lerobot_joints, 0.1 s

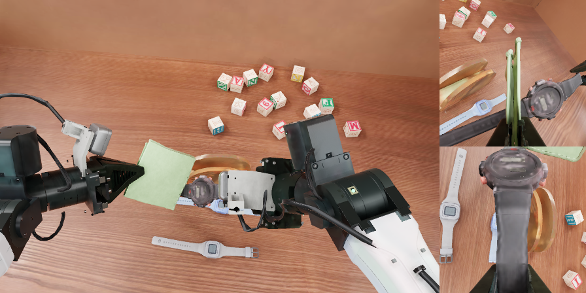R joints 24 79 70 -49 -19 -71, 292 -56 223, 31 50 -81, 92 7 39, 18. L joints 5 67 44 -18 57 -1, 302 136 239, 49 -80 -35, -57 -60 57, 5. Camera 40 -17 805, 50 3 -87, 10 -99 2
{"right_j1.pos": 24.0, "right_j2.pos": 79.3, "right_j3.pos": 70.1, "right_j4.pos": -49.5, "right_j5.pos": -19.2, "right_j6.pos": -70.6, "right_grip.pos": 19, "left_j1.pos": 4.9, "left_j2.pos": 67.5, "left_j3.pos": 43.6, "left_j4.pos": -17.6, "left_j5.pos": 56.9, "left_j6.pos": -0.8, "left_grip.pos": 6}

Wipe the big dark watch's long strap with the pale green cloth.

{"right_j1.pos": 24.0, "right_j2.pos": 79.3, "right_j3.pos": 70.1, "right_j4.pos": -49.5, "right_j5.pos": -19.2, "right_j6.pos": -70.6, "right_grip.pos": 0, "left_j1.pos": 9.7, "left_j2.pos": 74.0, "left_j3.pos": 40.8, "left_j4.pos": -16.4, "left_j5.pos": 61.2, "left_j6.pos": 7.8, "left_grip.pos": 0}
